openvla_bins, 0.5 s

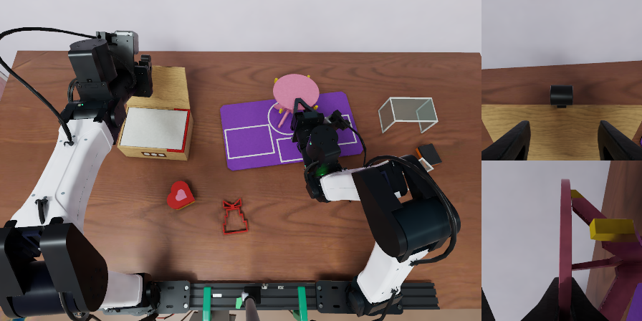R 156 -152 757, -13 -88 46, 1 47 88, 5. L -235 -217 658, 6 -62 78, 100 8 -2, 45. Camera 793, 1 -35 -94

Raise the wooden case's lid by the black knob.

129 134 126 128 128 128 112 128 128 128 128 128 128 123
